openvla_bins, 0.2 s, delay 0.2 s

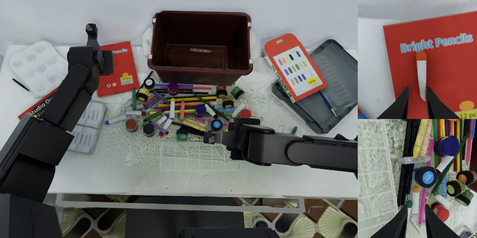R 143 40 688, -19 -9 98, 8 -99 -8, 22. L -242 -166 799, -4 -8 100, 100 -6 4, 22. Camera 731, 1 -33 -94

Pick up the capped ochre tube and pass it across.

128 128 128 128 129 130 55 128 128 123 128 129 127 61
